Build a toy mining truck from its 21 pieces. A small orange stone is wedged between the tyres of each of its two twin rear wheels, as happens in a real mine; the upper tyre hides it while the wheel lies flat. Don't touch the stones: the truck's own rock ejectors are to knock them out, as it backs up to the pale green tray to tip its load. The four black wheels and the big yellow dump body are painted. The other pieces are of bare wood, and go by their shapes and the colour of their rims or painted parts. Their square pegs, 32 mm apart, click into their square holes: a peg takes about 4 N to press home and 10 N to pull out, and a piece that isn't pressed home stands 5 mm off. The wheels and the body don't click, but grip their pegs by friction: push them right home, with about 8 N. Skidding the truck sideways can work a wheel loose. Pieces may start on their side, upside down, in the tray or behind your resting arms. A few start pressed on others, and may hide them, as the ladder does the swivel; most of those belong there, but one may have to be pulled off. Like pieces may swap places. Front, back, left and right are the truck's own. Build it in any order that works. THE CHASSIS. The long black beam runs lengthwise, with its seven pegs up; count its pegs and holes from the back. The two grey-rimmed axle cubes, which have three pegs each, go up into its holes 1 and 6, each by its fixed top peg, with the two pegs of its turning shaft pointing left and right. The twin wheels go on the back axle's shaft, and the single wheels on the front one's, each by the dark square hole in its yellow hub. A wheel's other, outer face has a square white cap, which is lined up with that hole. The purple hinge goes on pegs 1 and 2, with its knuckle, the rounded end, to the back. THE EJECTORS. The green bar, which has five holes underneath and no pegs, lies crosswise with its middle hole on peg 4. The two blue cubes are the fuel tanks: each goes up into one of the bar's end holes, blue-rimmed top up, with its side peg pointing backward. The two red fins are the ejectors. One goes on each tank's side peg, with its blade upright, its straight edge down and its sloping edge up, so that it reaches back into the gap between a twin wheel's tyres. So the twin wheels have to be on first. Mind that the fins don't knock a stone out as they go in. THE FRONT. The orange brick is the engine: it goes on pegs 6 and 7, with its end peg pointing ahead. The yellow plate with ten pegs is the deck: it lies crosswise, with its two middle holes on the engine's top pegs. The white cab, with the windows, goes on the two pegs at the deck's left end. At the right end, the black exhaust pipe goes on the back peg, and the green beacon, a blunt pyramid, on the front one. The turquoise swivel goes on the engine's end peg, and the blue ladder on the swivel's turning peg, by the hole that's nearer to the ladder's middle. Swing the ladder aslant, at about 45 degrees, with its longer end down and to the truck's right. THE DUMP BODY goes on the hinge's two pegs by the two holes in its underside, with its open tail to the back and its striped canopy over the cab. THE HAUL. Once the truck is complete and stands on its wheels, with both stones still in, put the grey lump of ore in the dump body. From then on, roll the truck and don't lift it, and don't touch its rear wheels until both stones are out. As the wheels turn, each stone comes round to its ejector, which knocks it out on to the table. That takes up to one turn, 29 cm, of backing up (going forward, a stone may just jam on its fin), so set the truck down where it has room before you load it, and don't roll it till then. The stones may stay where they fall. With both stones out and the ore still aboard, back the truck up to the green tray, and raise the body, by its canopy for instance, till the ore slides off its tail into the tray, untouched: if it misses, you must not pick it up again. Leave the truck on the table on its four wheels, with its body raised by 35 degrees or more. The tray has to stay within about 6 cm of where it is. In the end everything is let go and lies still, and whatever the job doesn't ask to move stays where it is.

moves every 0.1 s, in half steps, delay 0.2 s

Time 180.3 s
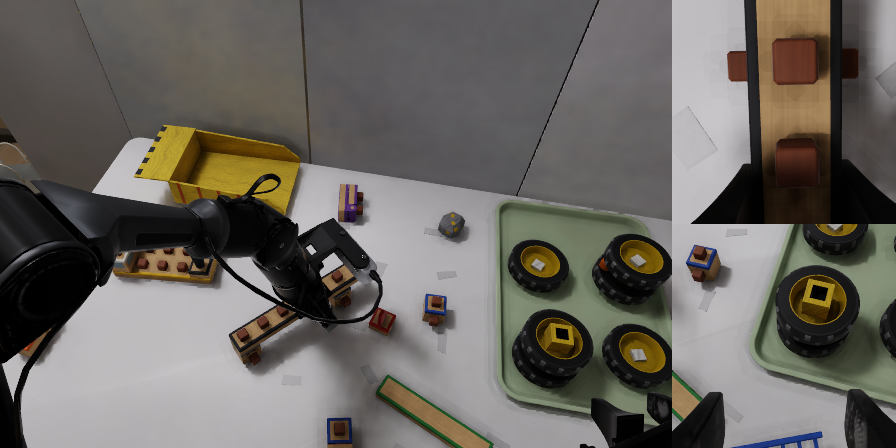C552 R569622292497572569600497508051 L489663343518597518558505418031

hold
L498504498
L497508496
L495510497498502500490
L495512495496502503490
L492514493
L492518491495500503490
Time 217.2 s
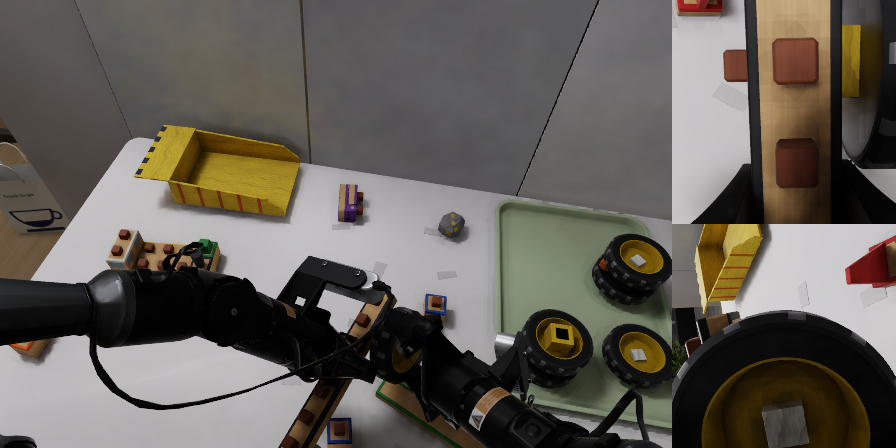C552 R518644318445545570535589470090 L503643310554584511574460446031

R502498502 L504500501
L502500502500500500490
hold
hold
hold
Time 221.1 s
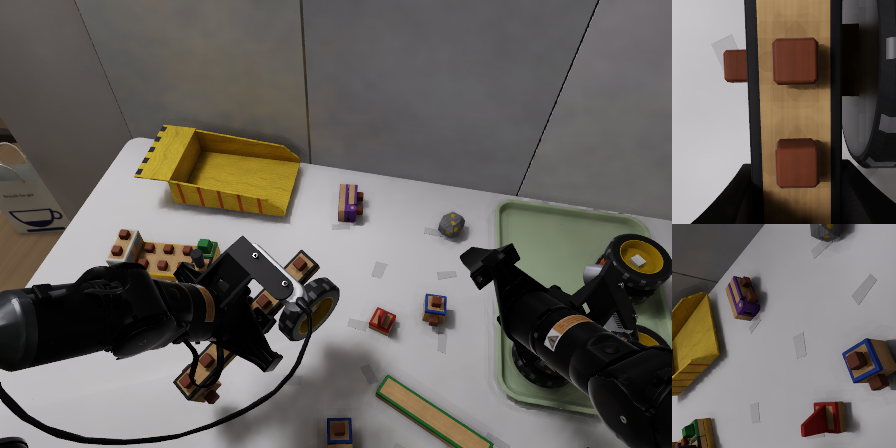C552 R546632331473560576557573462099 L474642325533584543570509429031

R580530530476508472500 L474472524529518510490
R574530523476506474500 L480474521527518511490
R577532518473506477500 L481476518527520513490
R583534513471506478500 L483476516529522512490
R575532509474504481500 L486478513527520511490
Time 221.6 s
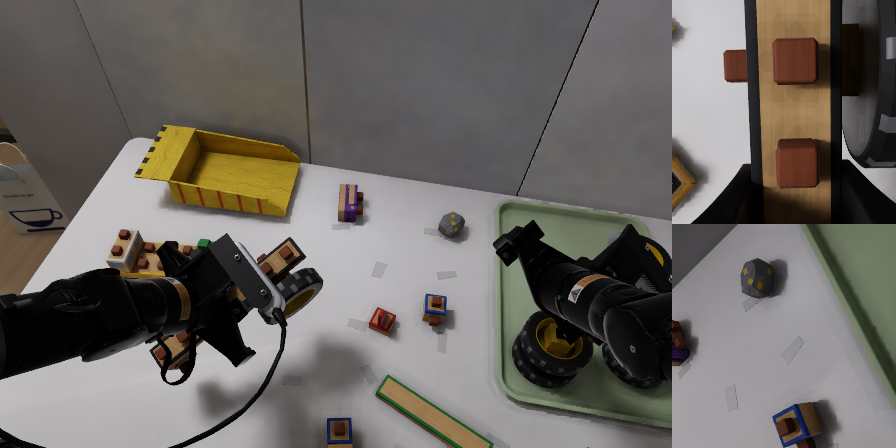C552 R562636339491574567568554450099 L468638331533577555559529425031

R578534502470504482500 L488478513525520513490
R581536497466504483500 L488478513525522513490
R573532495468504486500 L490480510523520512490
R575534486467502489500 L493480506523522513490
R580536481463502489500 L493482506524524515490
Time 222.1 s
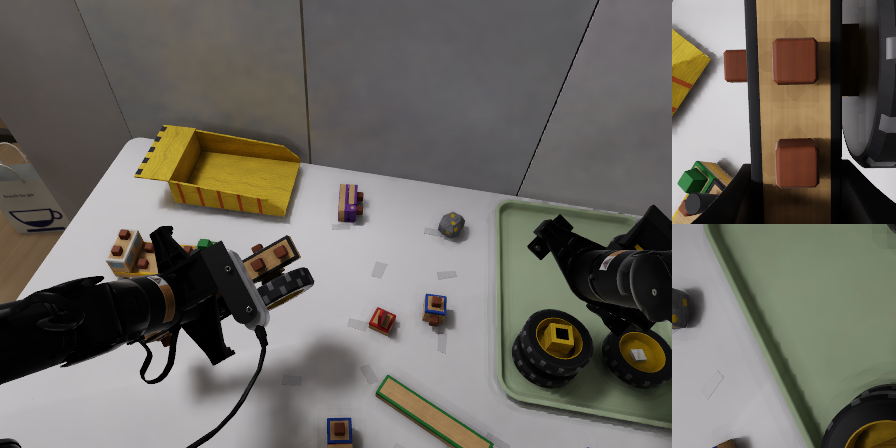C552 R575640340502584554572536441099 L465635333534571562547544423031

R567532480468502492500 L495482505521520514490
R568532471464500495500 L495484503522522516490
R573534466461500498500 L496484503524524517490
R561530469465500499500 L496486503519522514490
R558530463465498501500 L498486500522524516490
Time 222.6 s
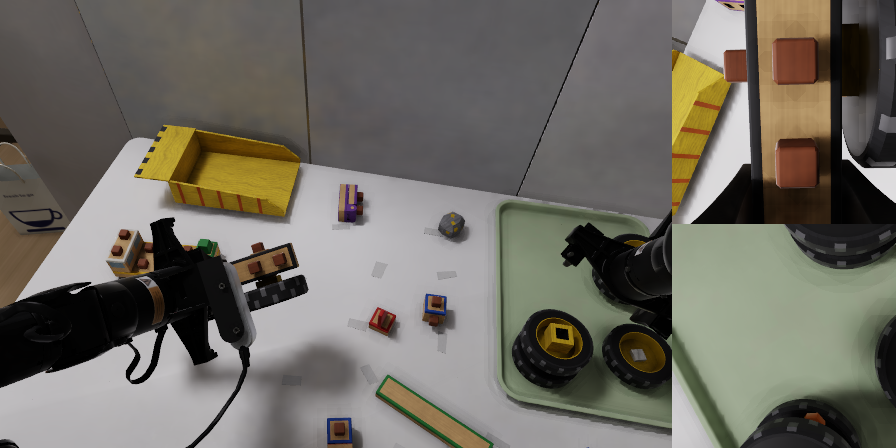C552 R589645338508593535574518435099 L464633334536566565530558424031

R558530457462498504500 L498486500525528519490
R557530451462498506500 L500486498525530523490
R551528450463498508500 L500488498528532525490
R540532455469498509500 L499490496526532525490
R531534461475498509500 L501490496526534525490
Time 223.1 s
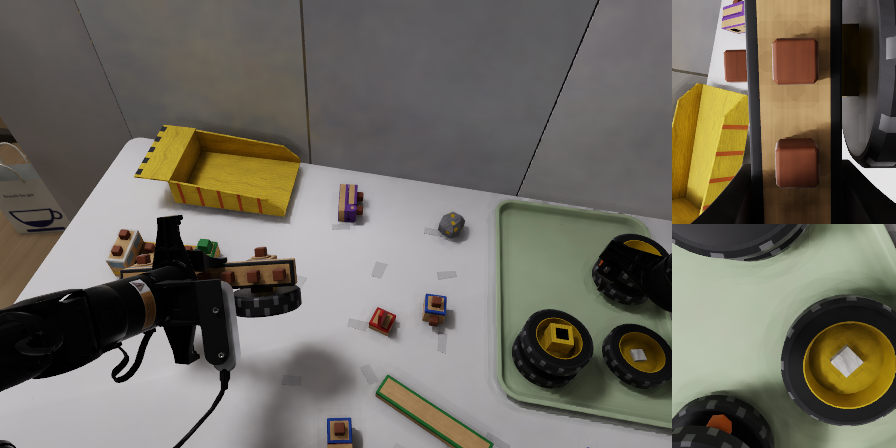C552 R601649331507599512576503435099 L463632335540562568508571430031

R520536471483500506500 L503492495526534525490
R512532481487500505500 L503492493526534525490
R508524488493502504500 L503494493526534525490
R506516491494502501500 L502496491526532527490
R506510491496504501500 L502496491526532527490
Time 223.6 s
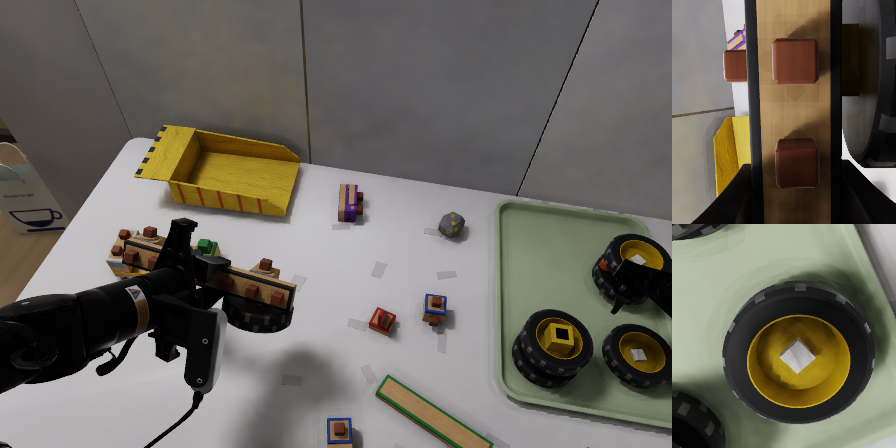C552 R606655325503600499577497437099 L464631334545558568479580445031

R506510491494504501500 L502498491526532527490
R506510491494504501500 L502498491526532525490
R504510491496504501500 L504498491526532525490
R505508493 L504498491526532525490
R505508493 L504500489526532525490
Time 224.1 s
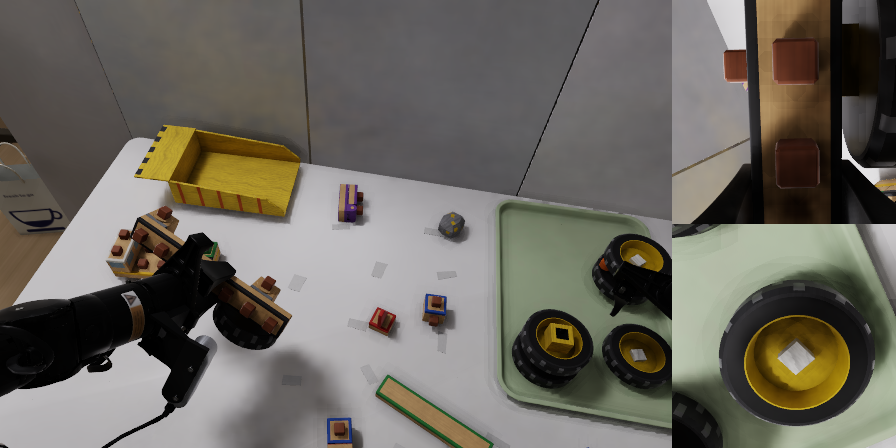C552 R606656325502600498578497437099 L465631332550556566450581469031

R506508491496504501500 L504500489526532525490
R506508491494504501500 L506502489526534525490
R504508491494504501500 L506502489526534525490
R506508491 L505502487526534525490
R507508492 L505506487526534527490
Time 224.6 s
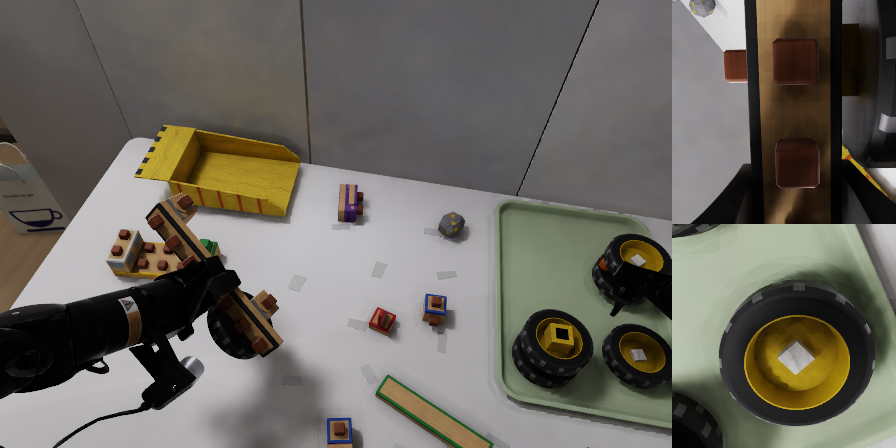C552 R606656325502600498578497437099 L466631331556555563433574495031

R507508492 L505506487526534527490
R507508492 L505506487526534525490
R505508493 L505508487526534525490
R506506491 L507510486526534525490
R505506493 L507512486526534525490
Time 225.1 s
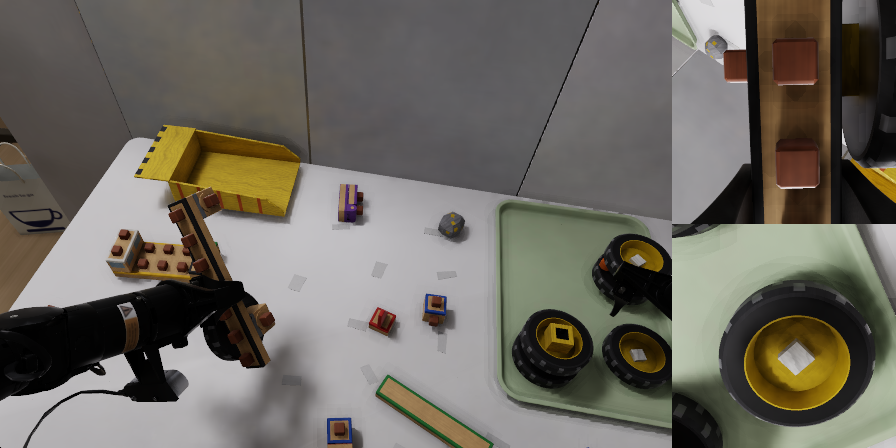C552 R606656325502600498578497437099 L468632328561554558423559525031

R505504493 L505512487525534523490
R503504495 L505510487525532521490
R503504495 L508508488525530519490
R503504495 L508508490522528518490
R503504495 L507506492519524512490
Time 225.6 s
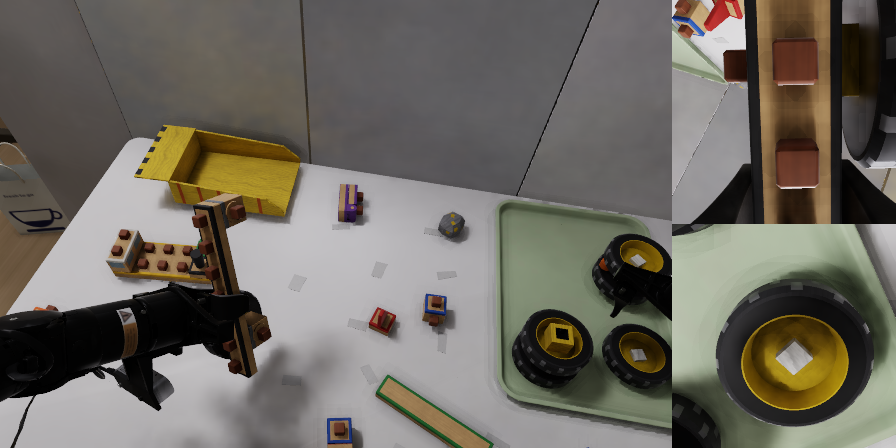C552 R607656325502600498578497437099 L469633325566553554425541552031

R503504495 L505504497516518509490
R503504495 L505504497514514507490
R503502495 L504502499511512506490
L502502500507506503490
hold
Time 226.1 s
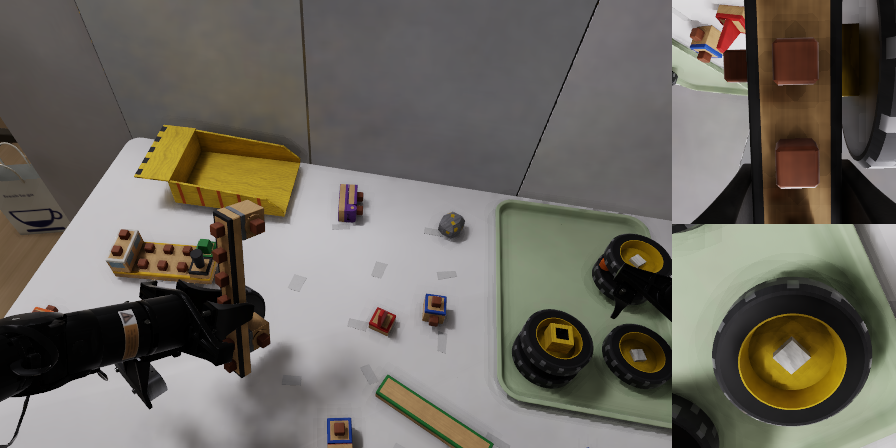C552 R607656324502600497577496436099 L471633324569552550431526568031

hold
L500504498
L502504498
hold
hold
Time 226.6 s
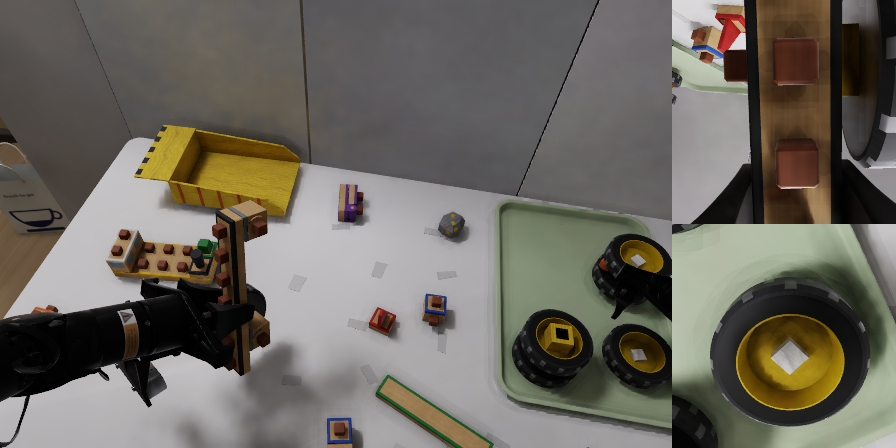C552 R607656324502600496577496436099 L471633324570551550432524570031

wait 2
R500516500
R502530500
R502546498
R504556497
R504554501
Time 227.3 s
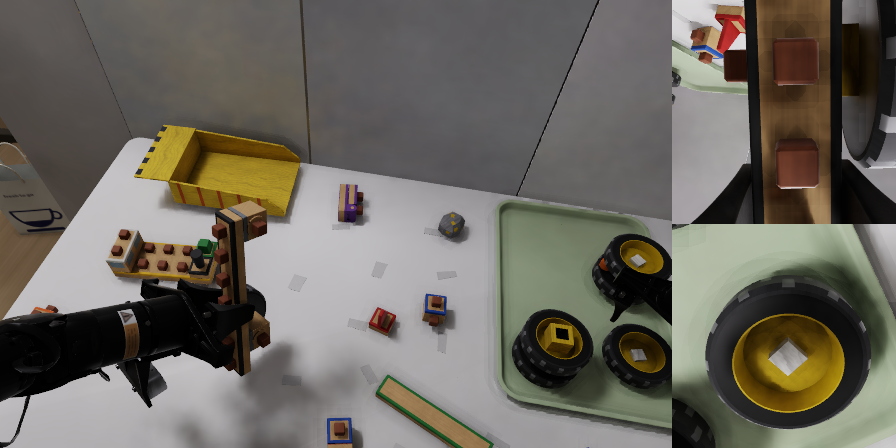C552 R607659324501600495577496436099 L471634324570551550432525569031

R503552504
R503544504
R503538504
R502530502
R502524502
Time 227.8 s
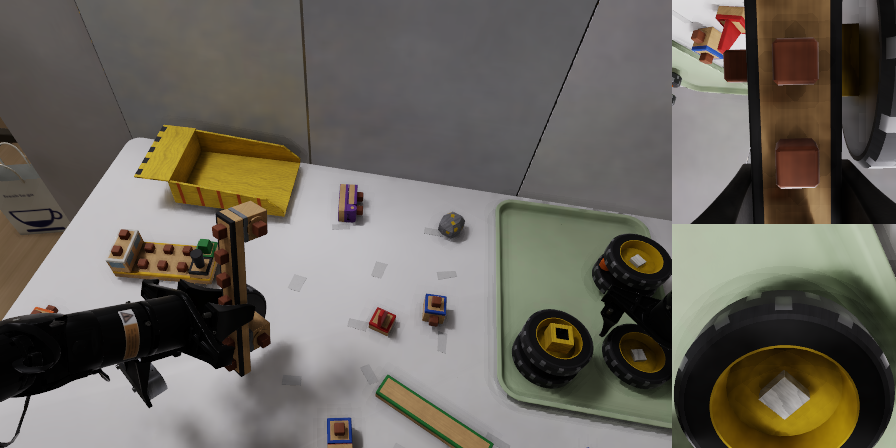C552 R607668323501600495576496436099 L471634324570551550432525569031

R500516502
R500510502
R502506502502498498460
R502506502502498498460
R500506500502498498460
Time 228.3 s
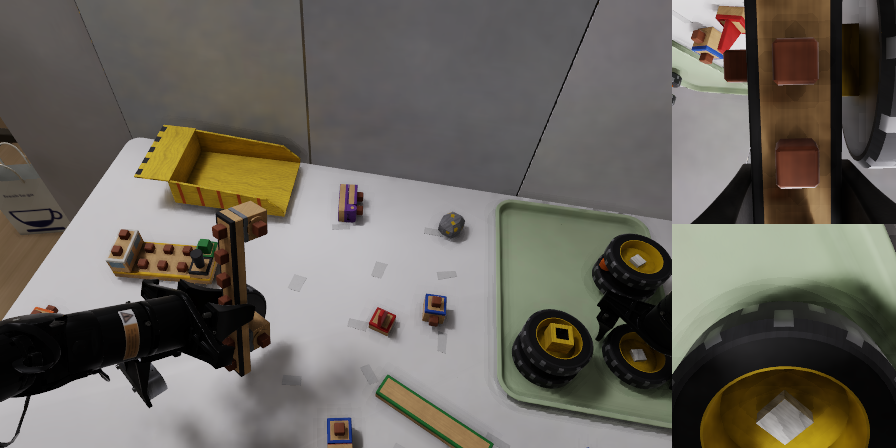C552 R607671323501600495576496435094 L471634324570551550432525569031

R500504502502498498460
R500504502502498498460
R500494500
R500484500
R500470500
R500454502
R500450502
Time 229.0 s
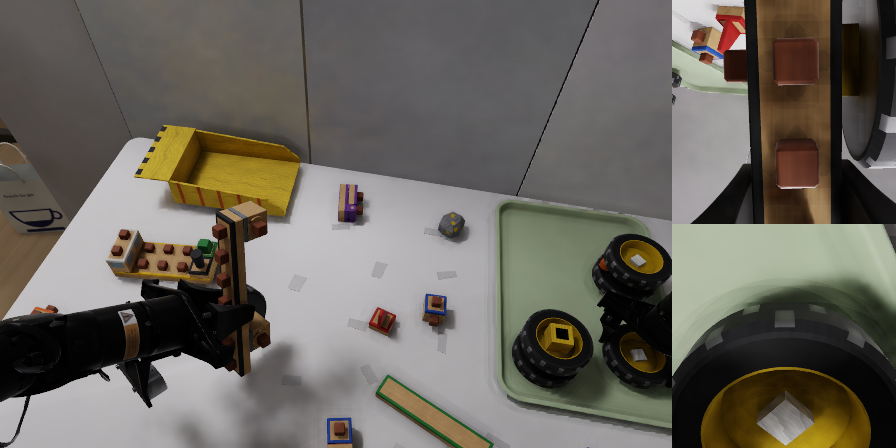C552 R607671323501600495576496435090 L471634324570551550432525569031

R501448506
R502462508
R502476508
R504484507
R504486509
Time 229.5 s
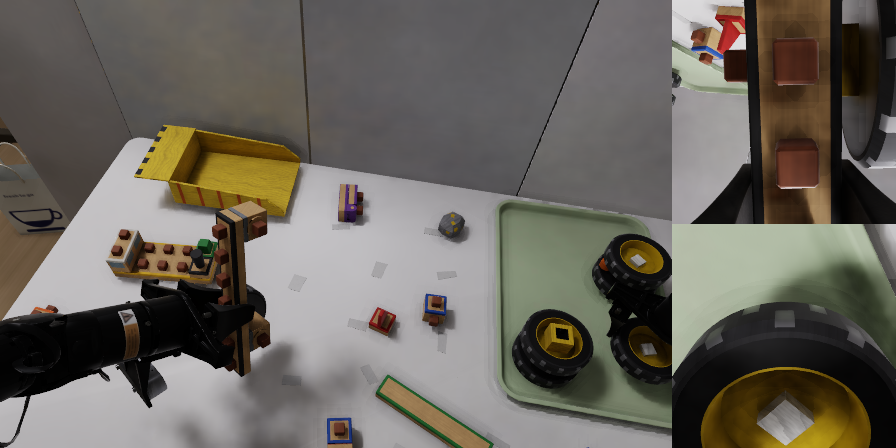C552 R607665322501600495576496435090 L471634324570551550432525569031

R502486510
R502486510
R502486508
R502488508
R502486510
R502486510
R502488508
R502488508
R504488507
R496480511506496499490 L509498492500504498490
R489472515508496498490 L519496486499508496490
R478454529518490496490 L530492477500512490490
R470442541525484495490 L537488472499514486490
R456436554534478495490 L537484470499516486490
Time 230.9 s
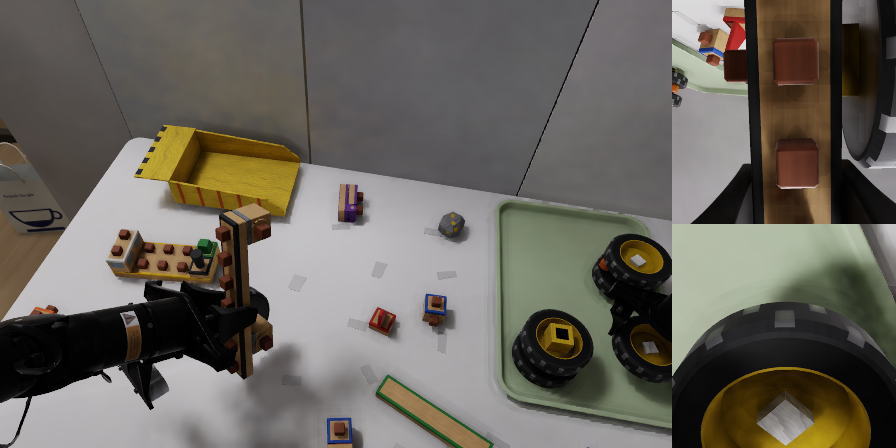C552 R607663323501600496576496435090 L473634323571551549434525570031

R447436558536474495490 L533482471501514487490
R453450549530478496490 L524486479500512490490
R451450547532478495490 L521486481500510492490
R447446550534476495490 L519486484500508492490
R450450545530478496490 L515488485500508492490
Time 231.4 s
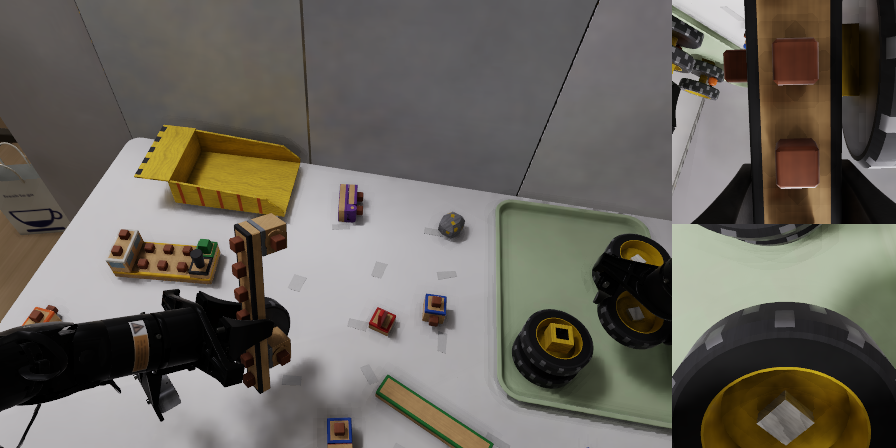C552 R600653331503599512583504444090 L478632319577547543441530575031

R446444546532476495490 L511488492503506493490
R442442545534476495490 L507490494501504496490
R446446542532478495490 L505492497
R441442541534478495490 L505494497
R437438540534476495490 L504494497
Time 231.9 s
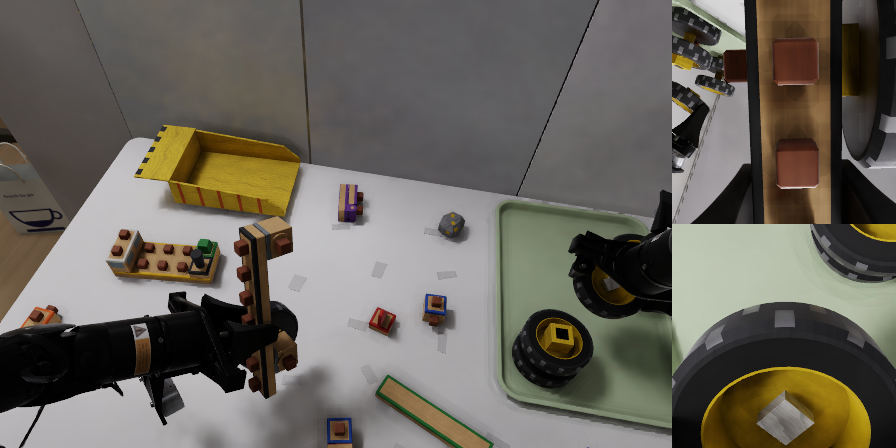C552 R591645338503596529590510458090 L480631317580545540444532577031

R442440537532478495490 L504494499
R438436536534476497490 L504494499
R435432532536476496490 L502494500
R437436530534478497490 L502494500
R434434526534478497490 L502494500
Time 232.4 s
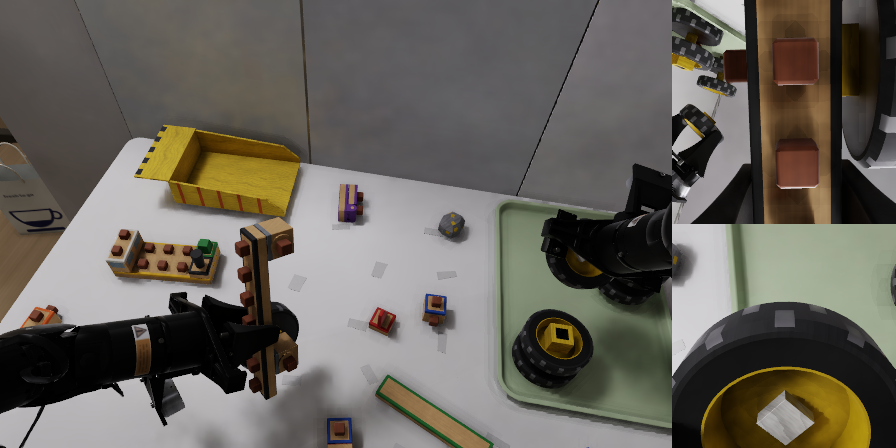C552 R580636344499589545595514473090 L480631316580545539445532577031

R432430525536478496490 L504494499
R435432522534480497490 L504494499
R432430518535478499490 L502494500
R430426515536478498490 L502494500
R433430512535480499490 L502494500
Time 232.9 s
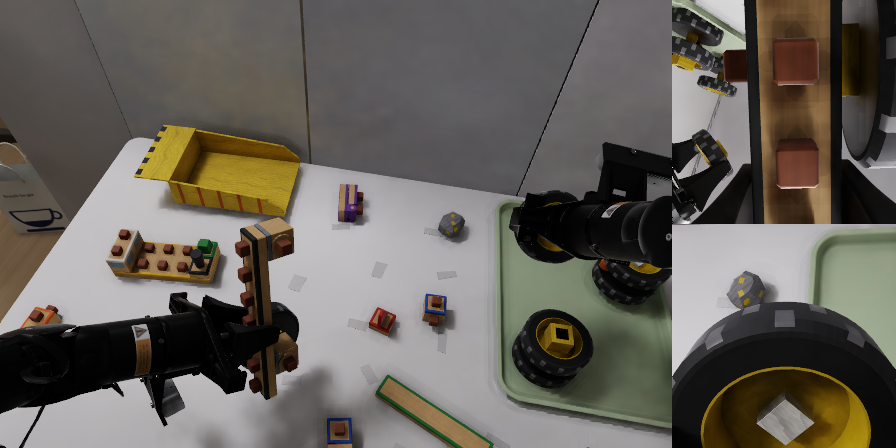C552 R566625349492578562598516492090 L480631316580545539445532577031

R430428509536480498490 L502494500
R427426505538480498490 L502494500
R431428502536480498490 L502494500
R430426496537480500490 L502494500
R429424491539480500490 L502494500
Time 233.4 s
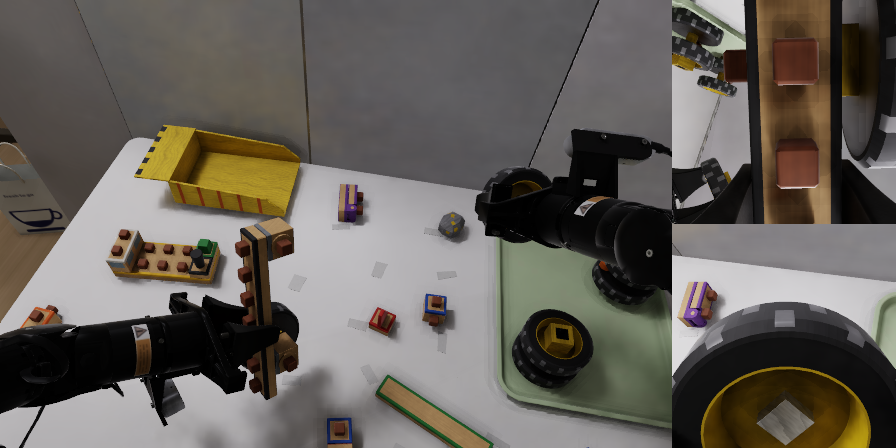C552 R553615350483566573598516509090 L480631316580545539445532577031

R430426490537482500490 L502494500
R429426484537482500490 L502496500
R428428478537480502490 L502496500
R431430476537482500490 L502496500
R432434469539480500490 L502496500
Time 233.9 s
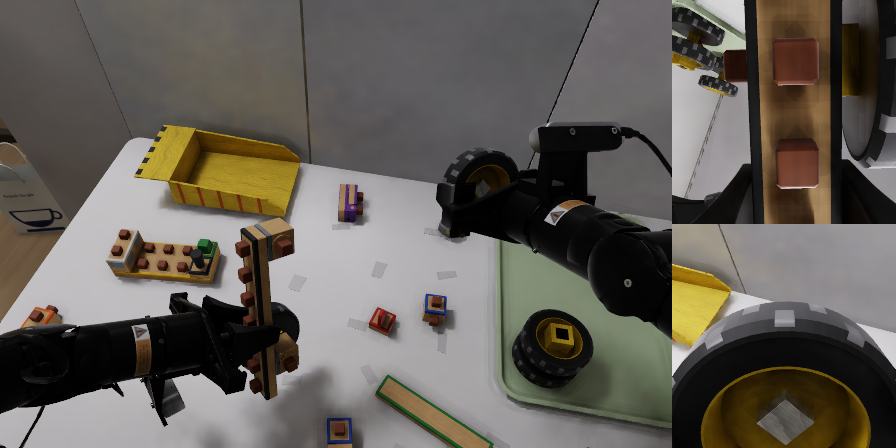C552 R538605348473552581596513524090 L480631316581544539445532577031

R429436464539482500490 L502496500
R431438461538482498490 L502496500
R433446453538482498490 L502496500
R436452448537484500490 L502496502
R437458444537484500490 L502496502
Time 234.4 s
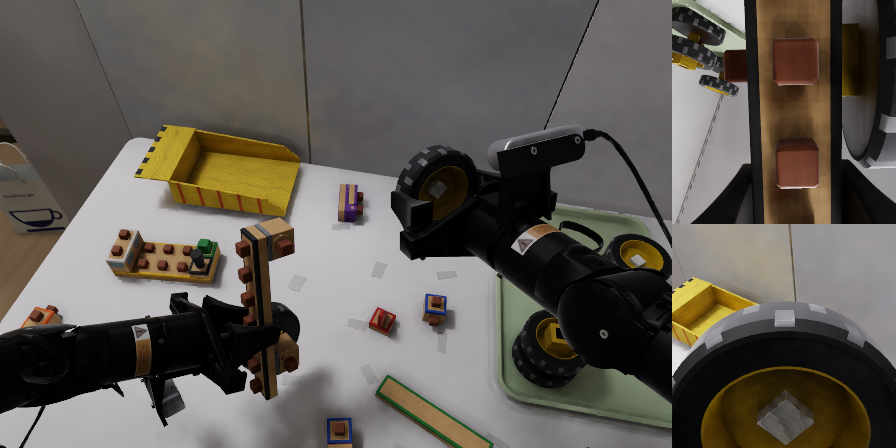C552 R524597341461536585591506540090 L480631316581544539445532577031

R438472439534486497490 L500496502
R444482436534486495490 L500496502
R448492435532488495490 L500496502
R469486458524494499490 L502496500
R473496459522494495490 L502496500
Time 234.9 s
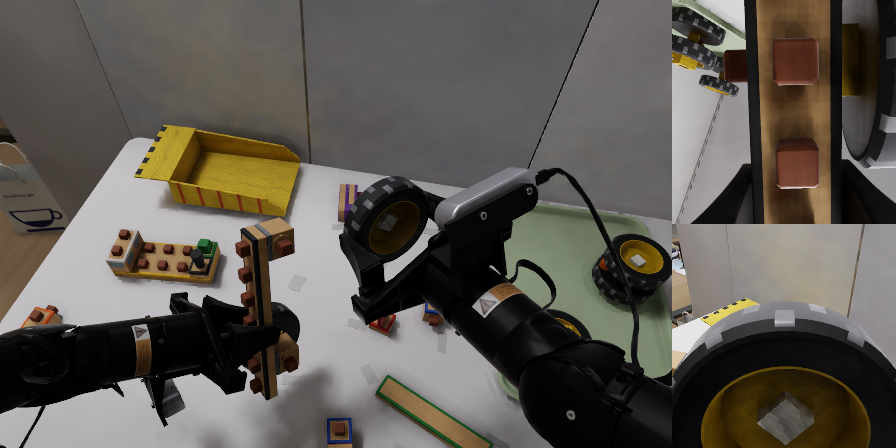C552 R510597328451523584585495552090 L480631316581544539445532577031

R474512454521494492490 L502496500
R468528445522492487490 L502496502
R478518464518494490490 L502496502
R481526467516496488490 L500496502
R480536465513496485490 L500496502
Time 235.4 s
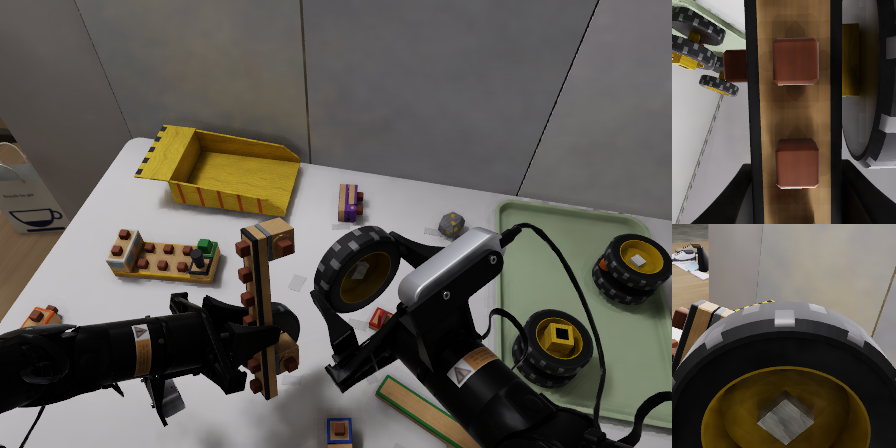C552 R503602318446518582581483557090 L480631316581544539445532577031

R474550456514494481490 L500496502
R484536471513496485490 L502496500
R486538474513496485490 L502496500
R488544472513496483490 L502496500
R484558464513494477490 L500496502
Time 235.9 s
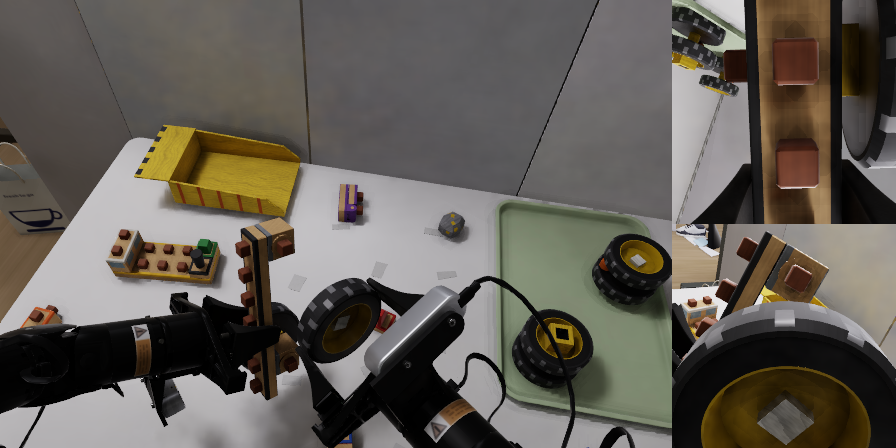C552 R499612310444521580575470559090 L480631316581544539445532577031

R491538475511496483490 L500496502
R491540477511496483490 L502496502
R491548477512496481490 L502496500
R491552475512494479490 L502496500
R494550479510496480490 L500496502
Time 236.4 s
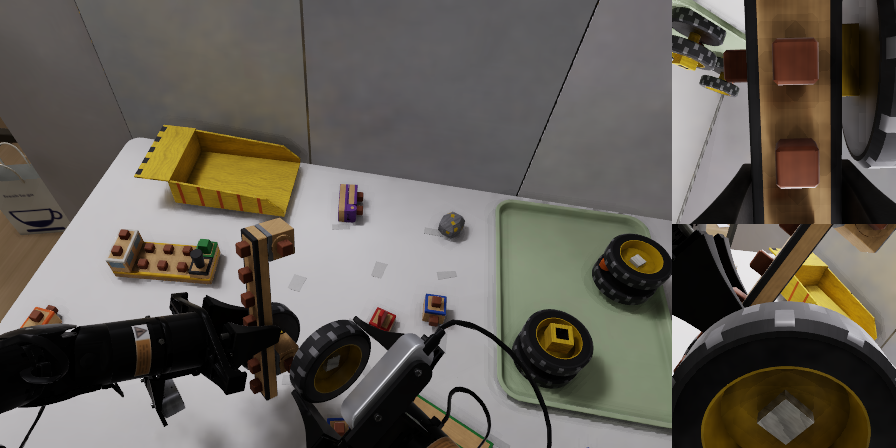C552 R497625304444526579567458561090 L480631316581544539445532577031

R493540485509496484490 L500496502
R494534489507496486490 L500496502
R496520493508498490490 L502496502
R492512502509498494490 L502496502
R489506508507498496490 L502496502
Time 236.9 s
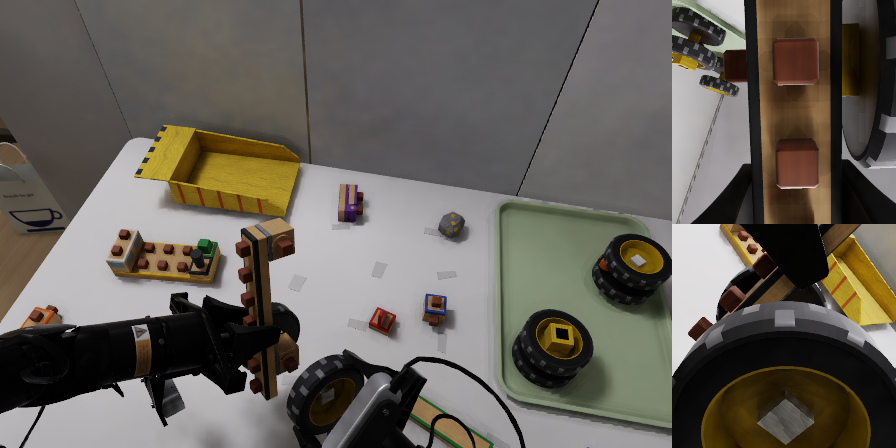C552 R496637301446533577558448563090 L480631316581544539445532577031

R486502511508498498490 L500496502
R480496512508498500490 L500496502
R482490512508498500490 L500496502
R482486514509498502490 L500496502
R481486516509498502490 L500496502
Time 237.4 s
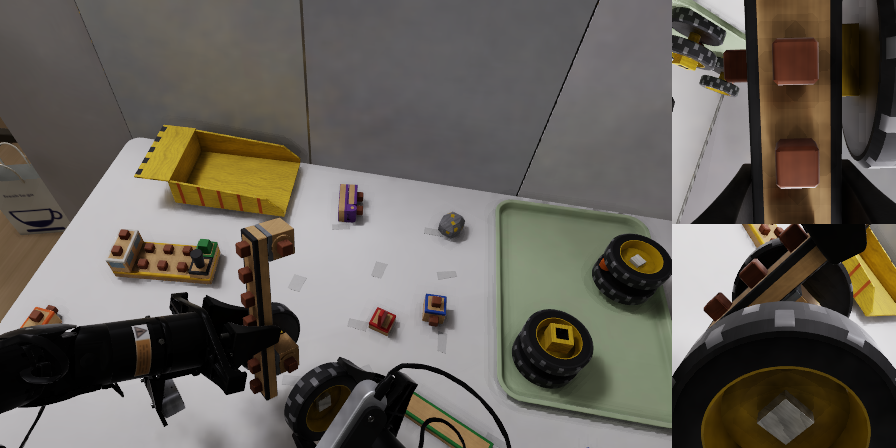C552 R494641301447536576554445564090 L480631316581544539445532577031

R481488516509498502490 L502496500
R484486512507498503490 L502496500
R489484506507498503490 L502496502
R491484504507498503490 L500496502
R491484504507498503490 L500496502
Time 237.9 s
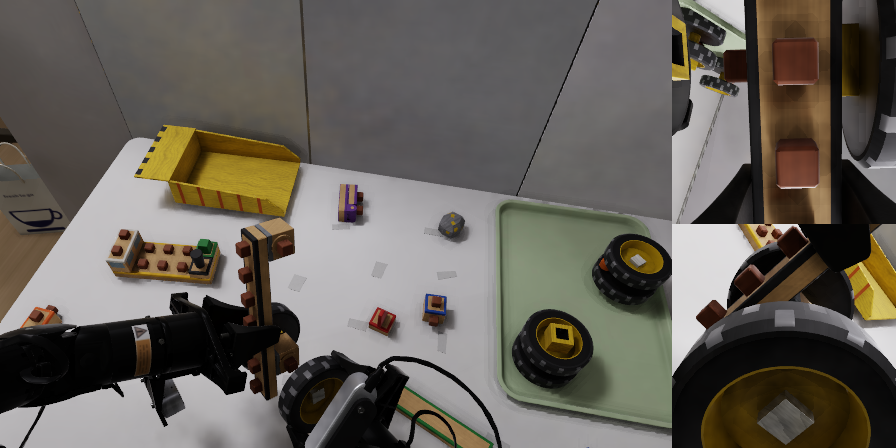C552 R493642303447536577554445563090 L480631316581544539445532577031

R491484504507498503490 L500496502
R491484504507498503490 L502496500
R491486504507498503490 L502496500
R491486504507498503490 L502496502
R493486504507498503490 L500496502
R495486503507498503490 L500496502
R495486503507498503490 L500496502
R495486503505500503490 L500496502
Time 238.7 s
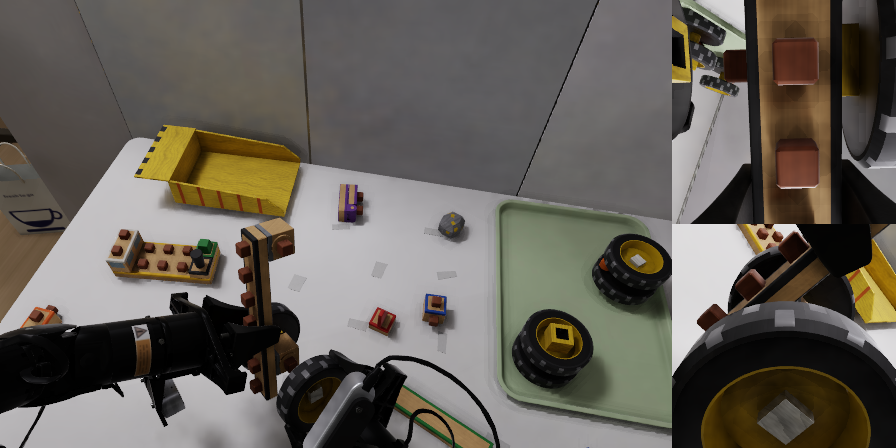C552 R492642303447536577554444563090 L480631316581544539445532577031

R496488503 L500496502
R496488503 L502496502
R496488503 L502496500
R496488503 L502496500
R496486503 L500496502
R496488503 L500496502
R496490503 L500496502
R496490503 L502496502
R496490503 L502496502
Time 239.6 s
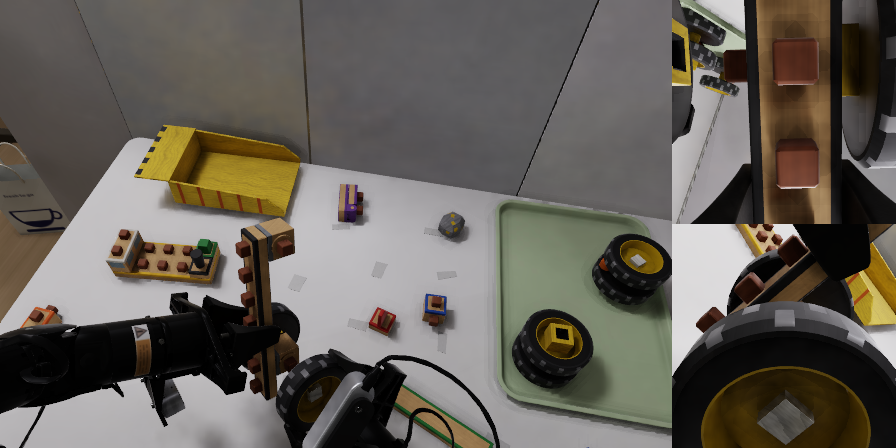C552 R492641303446535577554444563090 L480631316581544539445532577031

R498492502 L500496502
R498492502 L500496502
R498492502 L500496502
R498492502 L502496500
R498492502 L502496502
R498492502 L502496502
R498492500 L500496502
R498492500 L500496502
R498494500 L500496502
R498494502 L500496502
R498494502 L502496502
R498494502 L502496500
R493494508501500504490 L502496500
R488494513499502506490 L500496502
R488496513497502505490 L500496502
R488498513 L500496502
R490504510496500503490 L500496502
R491506508 L500496502
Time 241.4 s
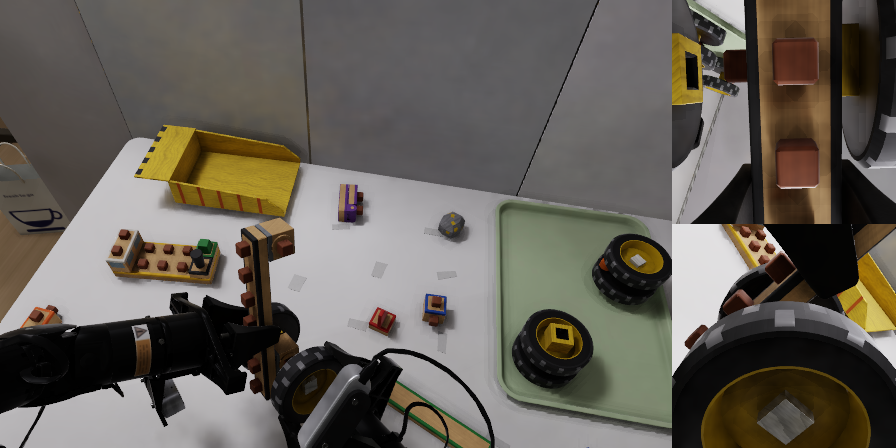C552 R491640305446533578556445562090 L480631316581544539445532577031

R491508508 L502496502
R489506508 L502496500
R493506506 L502496502
R494504501 L500496502
R496504499 L500496502
